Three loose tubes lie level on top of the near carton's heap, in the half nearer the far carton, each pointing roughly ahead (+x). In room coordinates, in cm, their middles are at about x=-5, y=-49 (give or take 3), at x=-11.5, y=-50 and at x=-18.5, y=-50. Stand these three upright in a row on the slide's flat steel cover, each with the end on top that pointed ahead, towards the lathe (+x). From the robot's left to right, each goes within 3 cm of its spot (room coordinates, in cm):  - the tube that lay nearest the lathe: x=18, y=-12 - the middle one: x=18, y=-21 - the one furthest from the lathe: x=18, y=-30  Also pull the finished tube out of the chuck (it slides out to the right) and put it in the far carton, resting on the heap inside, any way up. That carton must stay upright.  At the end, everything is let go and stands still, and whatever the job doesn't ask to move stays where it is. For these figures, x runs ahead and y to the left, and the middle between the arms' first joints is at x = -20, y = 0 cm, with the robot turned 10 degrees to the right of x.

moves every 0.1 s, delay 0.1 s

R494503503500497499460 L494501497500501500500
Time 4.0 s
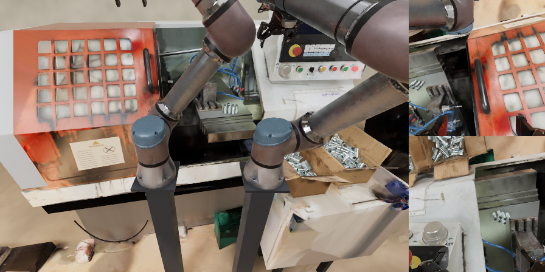C533 R577537482500588547400501500088 L440500459503589546400501505088

R488505507501494499460 L488501494500503500500
R470513516502486497460 L473503487500506500500
R455520524503479496490 L460504480500509500500
R436528534504471494465 L442506471501513500500
R423534542505465492481 L428507464501517500500
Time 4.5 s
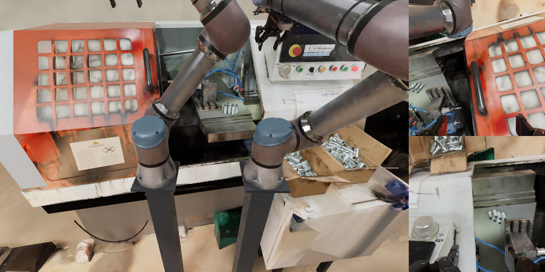C533 R570540487497587549401503488048 L433501455505589546401500510088

R413536550506461492500 L417508459501519500500
R407537555506459491500 L411509455501521500500
R405534559506459492500 L407510453501521500500
R404532562506460492500 L405510452501522499500
R405530564506462492500 L404510452501522500500
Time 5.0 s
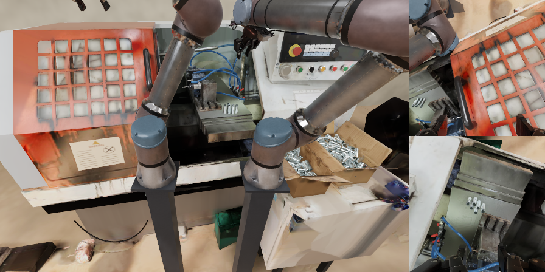C533 R543550503484585550414513450045 L408503443515588545405500530088

R405527567506463492500 L404511452501522500500
R406524569506464492500 L412510456501520500500
R406523570506464493500 L420510460501518500500
R406523571505465493500 L436508468501514500500
R406523571505465493500 L450506475501511500500
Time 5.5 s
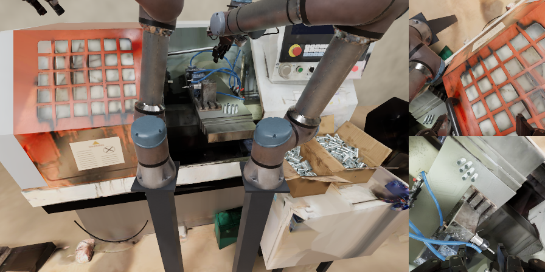C533 R518557521473584547437522425045 L384506431523588542412500548088

R406523571505465493500 L467504483501508500500
R406523571505465493500 L479503489500505500500
R407524572506465493500 L489501494
R407525572506465493500 L494501497
R410530573505466493500 L497500498
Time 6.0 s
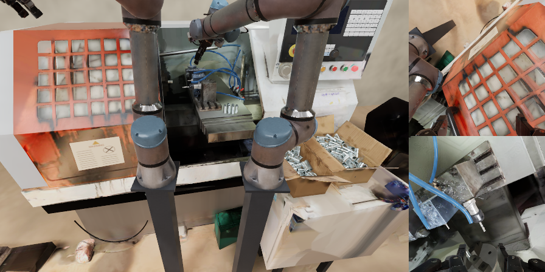C533 R491563543464584540470530409045 L374507426527588540416500555088

R413535573505467493500
R421547573504470494500
R428557572504473494500
R441563567503478496500
R451565562503482496500
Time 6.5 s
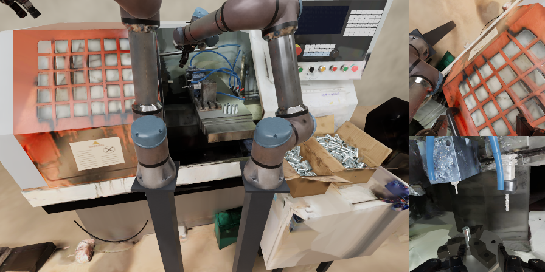C533 R466575565458585531503536407045 L373507426527588540417500555088

R465556549502487497500
R475546538501490498500
R484532525501494499500
R491520515500496499500
R495512508
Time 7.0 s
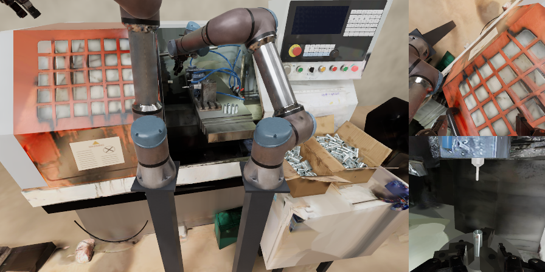C533 R455590579456586527516537409045 L373507426527588540417500555088

R498506504
R499504502
R500502501
hold
hold
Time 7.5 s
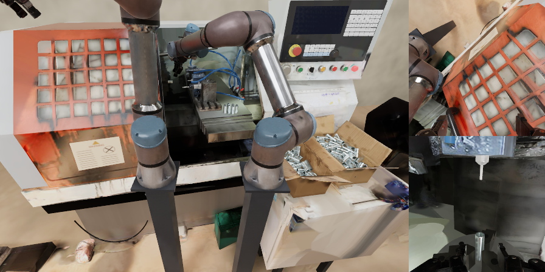C533 R455592580456586527518537409045 L373507426527588540417500555088

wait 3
R497505502
R494511503
R487524508
R480536512
R477540513
R477542513
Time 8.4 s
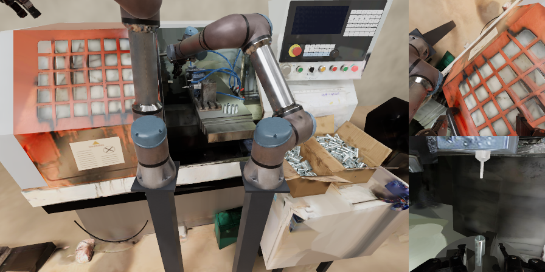C533 R452597582456586526518537409045 L373507426527588540417500555088

R480536511
R484530509
R489520506
R492512504
R495506502
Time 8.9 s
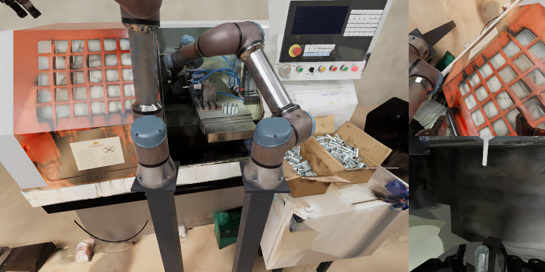C533 R447607585456586526518537409045 L373507426527588540417500555088

R497503501
R498501500
hold
hold
R499500500500501501460
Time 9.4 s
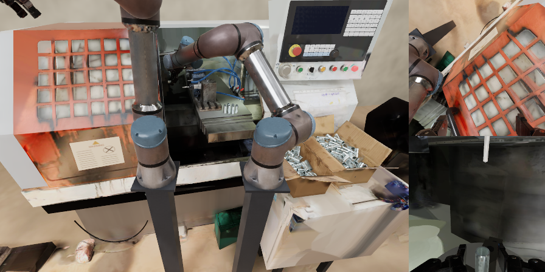C533 R446608586456586526518537409045 L373507426527588540417500555088

R500500500500501501460
R500500500500501501460
hold
R501501499500500500465
R501500499500500500481
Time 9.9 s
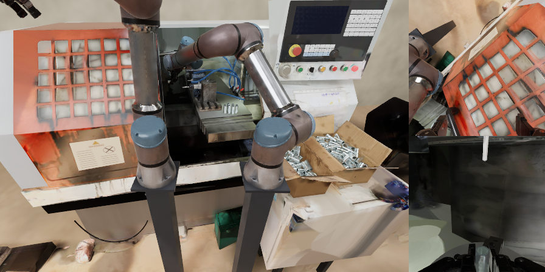C533 R446608586456586527517537409019 L373507426527588540417500555088

R501500500500500500481
R501500500500500500481
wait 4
R507500501
R513500502
R521500504
R530501506
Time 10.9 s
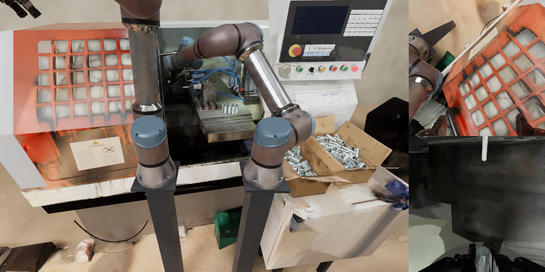C533 R446608586455585527517538409019 L373507426527588540417500555088

R533493503
R533484500
R527459488
R523438479
R526426463498502499490
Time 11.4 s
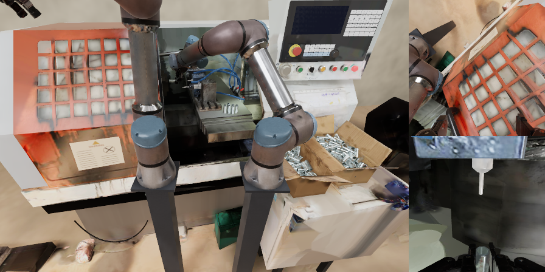C533 R456604585456586527517537409019 L373507426527588540417500555088

R531420451497505499490
R542430437493510498490
R550442426491514497490
R559457418488518497490
R564469413486520496490
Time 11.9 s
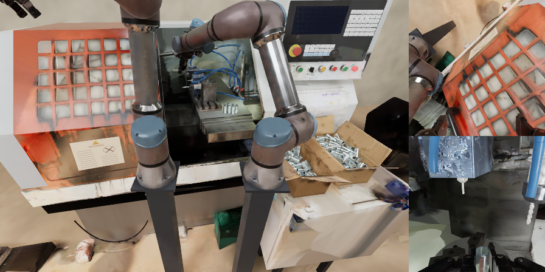C533 R467583568460588525509531405019 L373507426527588540417500555088

R568477410485522496490
R570482409485523496490
R571486409485523496490
R571488409485524496490
R572492410486524497490
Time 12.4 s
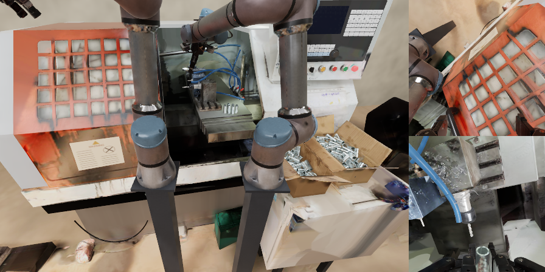C533 R485578544467592520490518402019 L373507426527588540417500555088

R573495410487525497490
R575500411488525497490
R576504412490525497490
R576509413491526498490
R577513414492526498490
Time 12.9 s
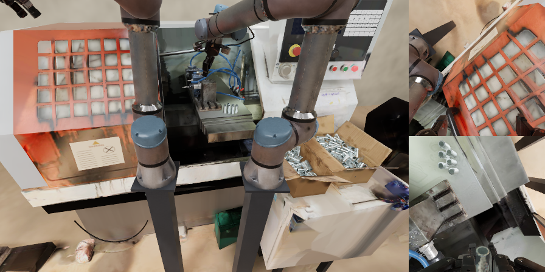C533 R507577517475596515465505406019 L373507426527588540417500555088

R577518416494526498490
R577522417495526498490
R577526419496526498490
R577529420497526498490
R578531422498526499490
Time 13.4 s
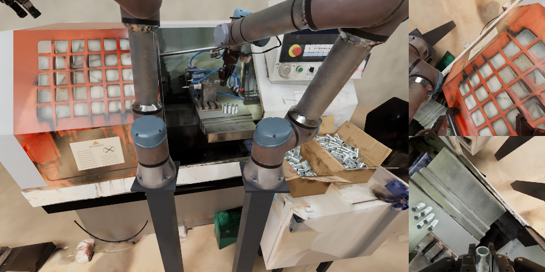C533 R529582492480597514441500419019 L373507426527588540417500555088

R580532423499526499490
R582533426500525499490
R584534429500525499490
R587535434500523499490
R590535438500522499490
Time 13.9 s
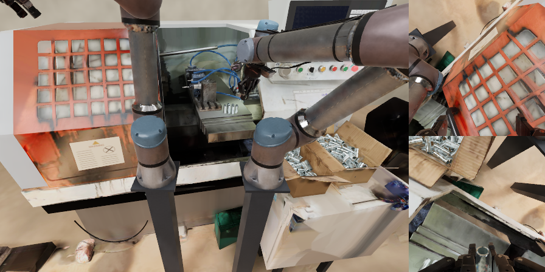C533 R556593467486597518420500439019 L373507426527588540417500555088

R593535444501520500490
R596534447501519500490
R598533453502517500490
R600533457502516500490
R602532462503514501490
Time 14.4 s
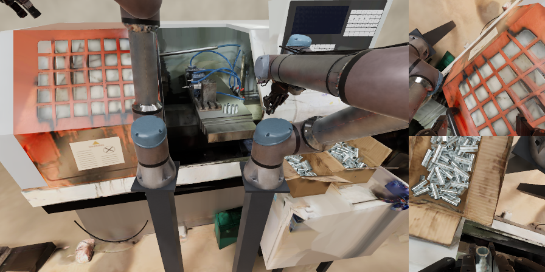C533 R585603452490597522410501457019 L373507426527588540417500555088

R603533465503513501490
R605532468503512501490
R606532469503512501490
R607532470503511501490
R608532471503511501490
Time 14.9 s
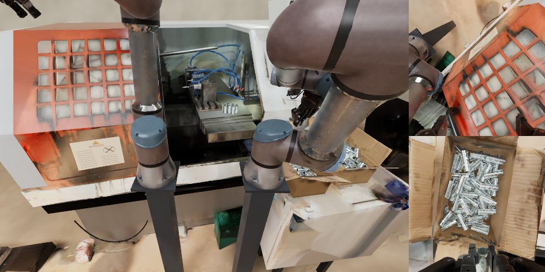C533 R612612443492597525405501468019 L373507426527588540417500555088

R607533472504511501490
R606535472504511501490
R602539474504510501490
R597543476504509501490
R587550480504507501490
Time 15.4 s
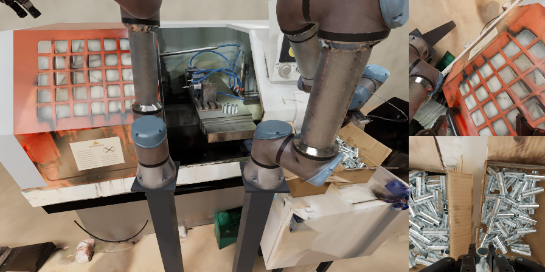C533 R646623434494595529402500480019 L373507426527588540417500555088

R578556484504506500490
R564562489504504500490
R554567493504503500490
R542565495504501500490
R533562497504501500490
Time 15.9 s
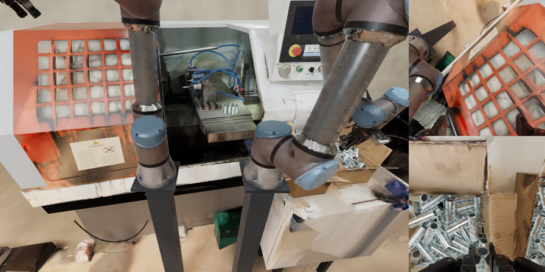C533 R667641431495594533401500485019 L373507426527588540417500555088

R522550498
R514539499
R508525500
R505515500
R503508500
